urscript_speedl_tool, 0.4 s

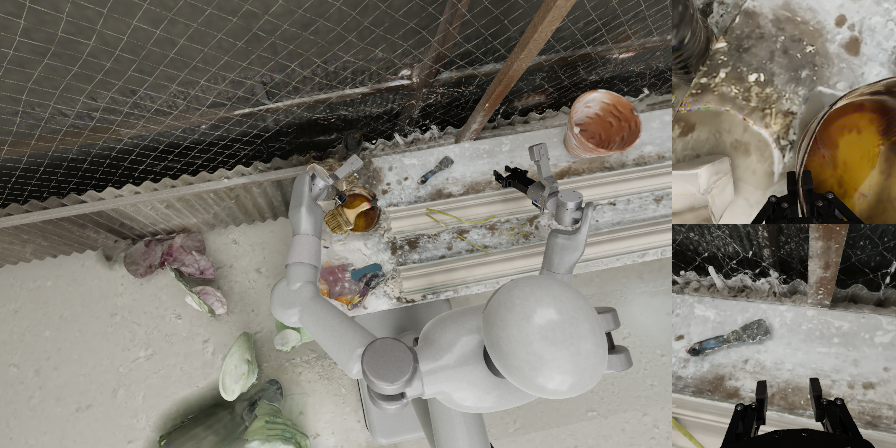R 540 1158 503, -33 64 69, 92 6 39, 36. L 30 1289 473, 35 90 27, 69 -5 -72, 5. Camera 1357, 1 96 27, 100 -1 0

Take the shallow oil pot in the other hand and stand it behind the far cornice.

speedl(in_tool([0.019, -0.018, 0.024, 0.04, -0.06, 0.01]), a=5) # right
rq_move(134) # right
speedl(in_tool([0.091, 0.027, -0.071, 0.13, 0.02, -0.28]), a=5) # left
rq_move(255) # left
